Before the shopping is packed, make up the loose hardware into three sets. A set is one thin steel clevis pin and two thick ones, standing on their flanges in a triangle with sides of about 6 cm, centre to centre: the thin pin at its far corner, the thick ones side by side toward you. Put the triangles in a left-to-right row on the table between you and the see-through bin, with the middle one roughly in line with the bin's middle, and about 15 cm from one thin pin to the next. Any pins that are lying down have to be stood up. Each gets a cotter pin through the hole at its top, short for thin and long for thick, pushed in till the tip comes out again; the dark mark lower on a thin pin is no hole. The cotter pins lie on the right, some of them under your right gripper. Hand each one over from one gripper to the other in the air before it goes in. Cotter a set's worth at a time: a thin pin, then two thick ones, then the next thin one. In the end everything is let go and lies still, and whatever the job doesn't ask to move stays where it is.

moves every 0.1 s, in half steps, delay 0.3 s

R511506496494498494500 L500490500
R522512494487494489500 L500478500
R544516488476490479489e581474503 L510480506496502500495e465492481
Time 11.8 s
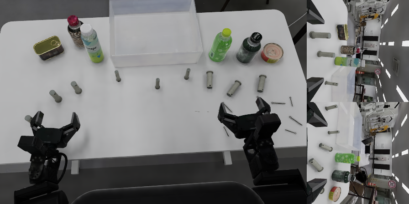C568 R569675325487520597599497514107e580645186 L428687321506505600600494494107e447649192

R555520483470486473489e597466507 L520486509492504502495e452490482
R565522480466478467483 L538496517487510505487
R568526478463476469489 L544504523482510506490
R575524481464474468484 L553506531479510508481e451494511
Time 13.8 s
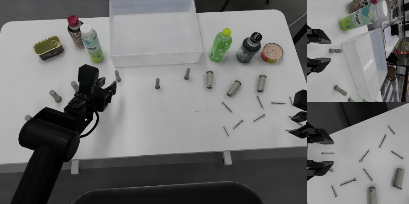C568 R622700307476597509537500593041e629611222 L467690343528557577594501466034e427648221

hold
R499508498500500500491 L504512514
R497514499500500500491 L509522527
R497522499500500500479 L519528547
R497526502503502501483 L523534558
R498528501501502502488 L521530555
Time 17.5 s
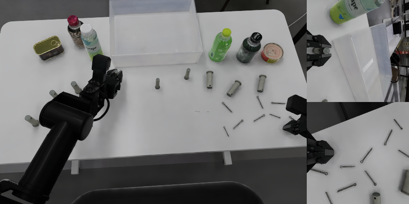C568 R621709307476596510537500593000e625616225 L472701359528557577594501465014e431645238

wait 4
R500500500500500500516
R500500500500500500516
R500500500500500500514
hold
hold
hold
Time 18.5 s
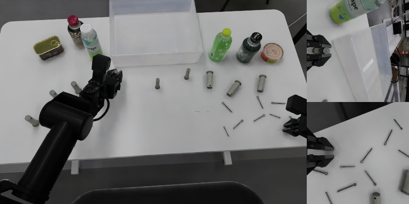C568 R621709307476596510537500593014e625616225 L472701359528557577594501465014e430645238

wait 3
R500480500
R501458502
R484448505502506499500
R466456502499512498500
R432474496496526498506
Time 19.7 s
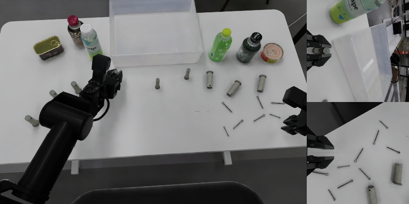C568 R614700307481597511552501585019e626615222 L472701359528557577594501465014e430645238

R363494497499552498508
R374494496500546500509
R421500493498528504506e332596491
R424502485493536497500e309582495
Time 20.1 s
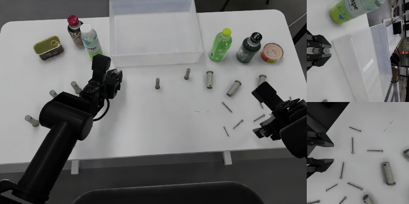C568 R591700305489598515580500560031e613630224 L472701359528557577594501465014e430645238

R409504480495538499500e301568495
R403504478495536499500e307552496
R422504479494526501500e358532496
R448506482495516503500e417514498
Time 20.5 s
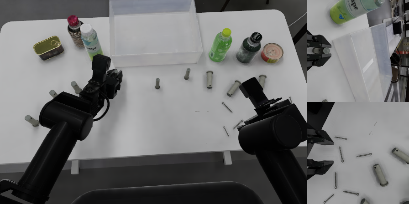C568 R580700306492598518589499545038e591644224 L472701359528557577594501465014e430645238

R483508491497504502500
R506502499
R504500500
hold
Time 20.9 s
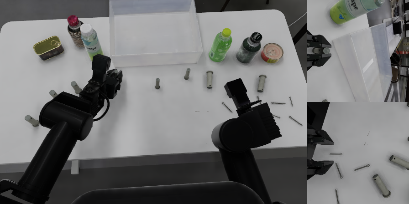C568 R568700304494598517594500533038e569650224 L472701359528557577594501465014e430645238

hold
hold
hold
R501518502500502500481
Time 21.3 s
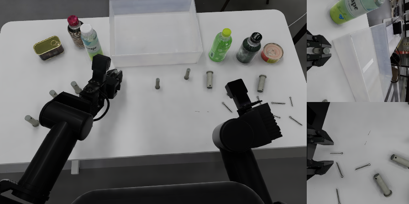C568 R569700303495598517594500533038e570650224 L472701359528557577594501465014e430645238

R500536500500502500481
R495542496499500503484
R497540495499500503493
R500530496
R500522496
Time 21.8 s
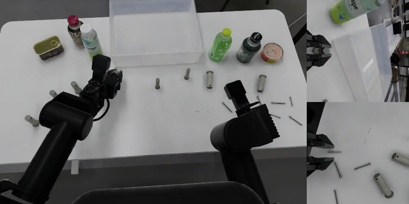C568 R570703304496598517594499533023e568650224 L472701359528557577594501465014e430645238

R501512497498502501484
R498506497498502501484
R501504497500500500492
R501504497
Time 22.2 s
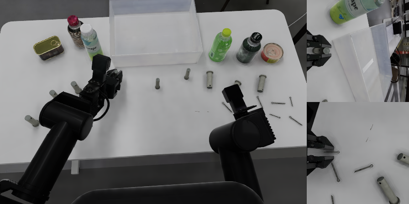C568 R569709304495598517594499533013e564651222 L472701359528557577594501465014e430645238

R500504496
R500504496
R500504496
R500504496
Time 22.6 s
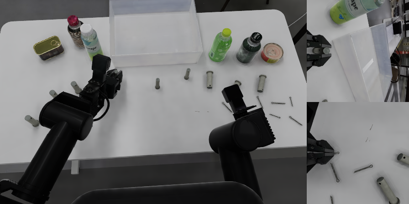C568 R569710304495598517594499533002e564651222 L472701359528557577594501465014e430645238

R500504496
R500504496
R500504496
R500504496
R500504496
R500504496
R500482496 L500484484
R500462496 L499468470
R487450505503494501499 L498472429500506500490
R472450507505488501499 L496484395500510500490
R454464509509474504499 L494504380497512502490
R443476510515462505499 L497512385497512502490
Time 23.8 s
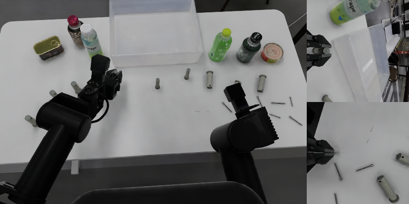C568 R569705303494598517594500533002e567650222 L472697355529556577594501465014e427645233

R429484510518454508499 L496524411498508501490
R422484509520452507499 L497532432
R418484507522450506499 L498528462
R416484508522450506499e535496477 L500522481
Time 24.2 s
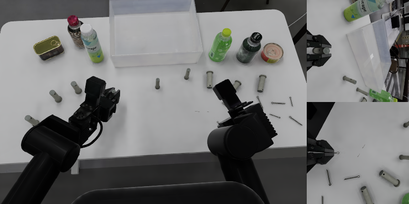C568 R560698306487597523585499552002e570650220 L472696335534556575591501458014e418645218

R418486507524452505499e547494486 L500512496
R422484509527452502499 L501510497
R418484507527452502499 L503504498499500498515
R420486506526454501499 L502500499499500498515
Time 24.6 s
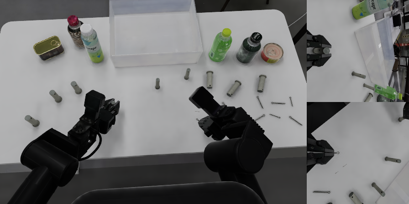C568 R543695309474591531562491578002e573651214 L471700328535557575590501457014e417644213

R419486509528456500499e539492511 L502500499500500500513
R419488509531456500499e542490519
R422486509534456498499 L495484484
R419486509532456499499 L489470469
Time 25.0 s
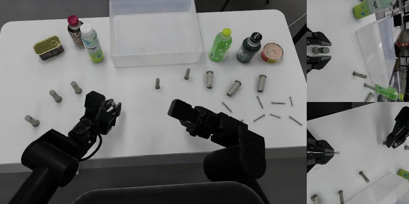C568 R526692311461584538534474591002e578650212 L471701328535557574590500457026e417644212

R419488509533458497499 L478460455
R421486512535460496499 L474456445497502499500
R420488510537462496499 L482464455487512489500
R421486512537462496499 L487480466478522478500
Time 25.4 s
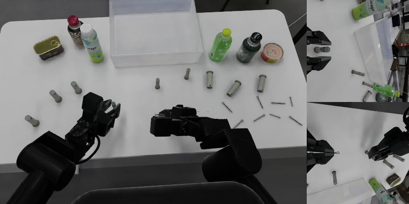C568 R510688314448574544505452588002e584648217 L470696325535556575590501457027e414643209

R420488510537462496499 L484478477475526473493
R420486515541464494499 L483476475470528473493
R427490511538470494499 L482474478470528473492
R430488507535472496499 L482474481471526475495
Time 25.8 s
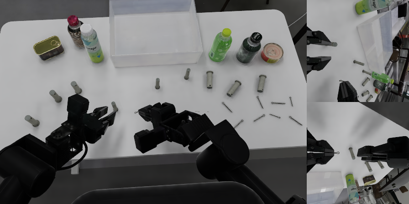C568 R493685316437562547482430569002e585647225 L469690315551558563584484447027e406637206

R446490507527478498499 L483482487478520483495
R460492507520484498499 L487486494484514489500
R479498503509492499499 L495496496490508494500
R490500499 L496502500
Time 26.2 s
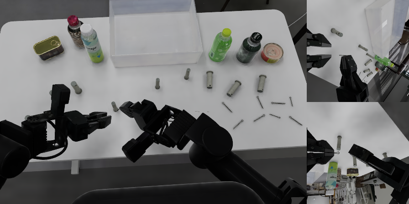C568 R479683318429552548467416543002e582645233 L468685309573556538566456439018e399632213

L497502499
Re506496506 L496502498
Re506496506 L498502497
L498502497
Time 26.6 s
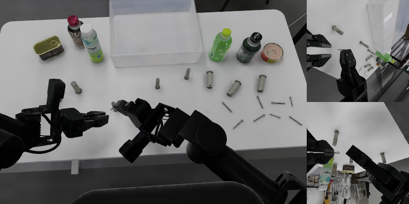C568 R476682319427549547465414536002e581645237 L467683309577555532561451438016e397630216

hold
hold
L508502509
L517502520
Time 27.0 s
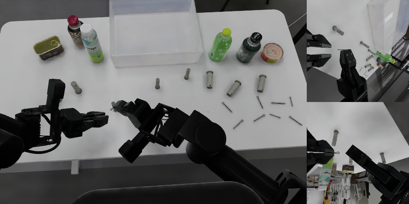C568 R475682319427549547465414536002e582644237 L467683309577556531561450438016e397631217

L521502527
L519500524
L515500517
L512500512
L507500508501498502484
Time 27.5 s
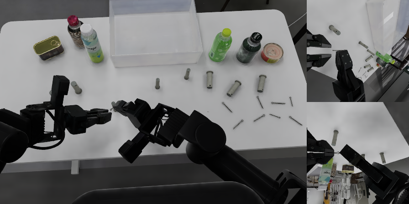C568 R475682319427549547465414536002e582644238 L469684312577556531561450438016e399632220

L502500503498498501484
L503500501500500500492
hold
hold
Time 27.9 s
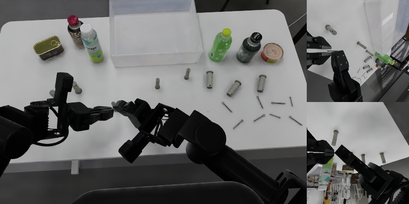C568 R475682319427549547465414536002e582644238 L471684314576556532562451439005e401633221

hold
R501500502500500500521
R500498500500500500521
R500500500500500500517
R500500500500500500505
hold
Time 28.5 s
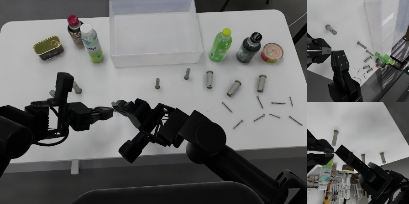C568 R475682319427549547465414536005e582644238 L471684314576556531562451439002e401633222

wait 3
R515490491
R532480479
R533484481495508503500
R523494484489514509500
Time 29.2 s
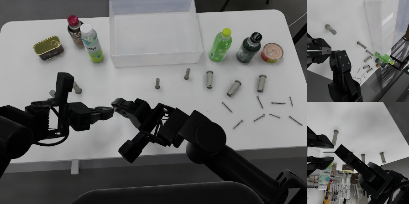C568 R476682319427549547465413536022e582644237 L471684314577556531561451439003e401633222

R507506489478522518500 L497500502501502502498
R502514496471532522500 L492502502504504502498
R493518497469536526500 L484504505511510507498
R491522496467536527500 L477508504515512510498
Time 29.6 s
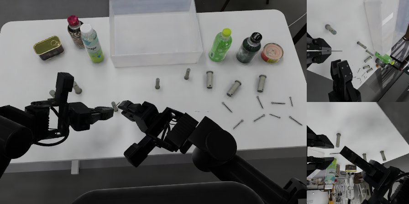C568 R481680316428549549471414543022e585645231 L471684314577556531561451438003e401633222

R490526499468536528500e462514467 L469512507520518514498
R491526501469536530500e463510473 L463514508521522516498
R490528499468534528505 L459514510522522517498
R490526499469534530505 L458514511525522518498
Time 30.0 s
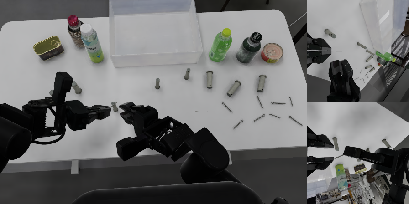C568 R480683316433548557500424565022e577649222 L468685315576557531559460430003e398631222

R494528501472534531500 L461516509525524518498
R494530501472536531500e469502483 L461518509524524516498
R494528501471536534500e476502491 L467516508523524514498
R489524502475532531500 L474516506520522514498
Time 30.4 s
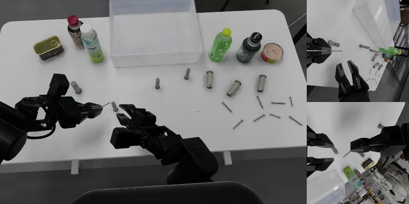C568 R478688317437546563533443575026e569651216 L461687317574561529549480415003e395627224

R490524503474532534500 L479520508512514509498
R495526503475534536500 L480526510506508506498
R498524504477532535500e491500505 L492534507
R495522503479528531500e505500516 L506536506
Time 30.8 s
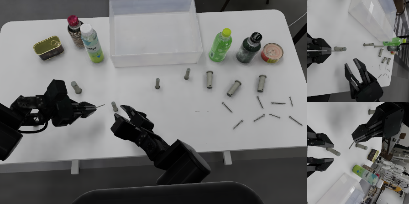C568 R477692318443545569562469572026e562651213 L455691319573563526536498407003e394625226

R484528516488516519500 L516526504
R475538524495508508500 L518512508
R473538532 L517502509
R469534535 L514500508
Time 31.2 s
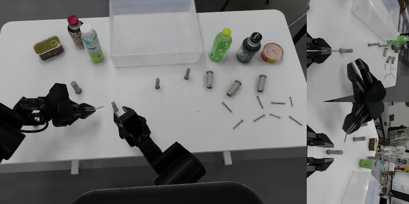C568 R476697319448543574581497559026e558651214 L454697320572565525533500406003e396627228

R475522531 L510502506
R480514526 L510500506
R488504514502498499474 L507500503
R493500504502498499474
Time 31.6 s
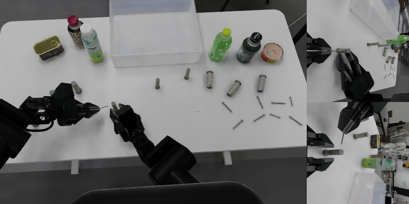C568 R471705325449543575583500556026e556650225 L457698321572564525533500406003e398629229

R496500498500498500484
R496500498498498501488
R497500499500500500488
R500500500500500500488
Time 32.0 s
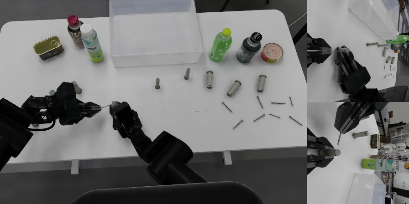C568 R470706328449543575583499556013e556649231 L458698321572564525533500406003e399629229

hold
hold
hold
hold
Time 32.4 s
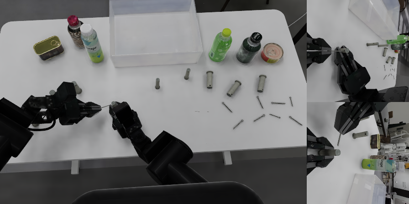C568 R470706328449543575582500557013e556648231 L458698321572564525533500406003e399629229

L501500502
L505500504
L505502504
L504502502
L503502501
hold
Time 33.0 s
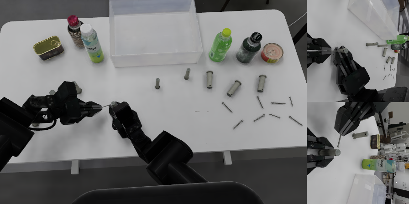C568 R469706328449543574582500557013e556648231 L459698322572564525533500406003e399629230

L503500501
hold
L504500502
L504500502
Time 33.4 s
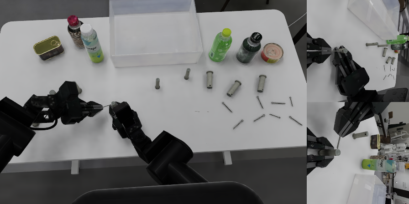C568 R469706328449543574582500557013e556648231 L459698322572564525533500406003e399630230

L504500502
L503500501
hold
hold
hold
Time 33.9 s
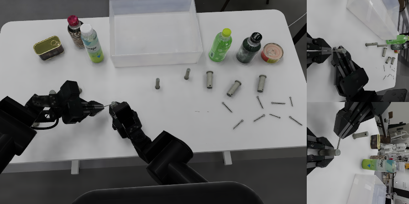C568 R469706328449543574582500557013e556648231 L460698322572564525533500406003e400630230

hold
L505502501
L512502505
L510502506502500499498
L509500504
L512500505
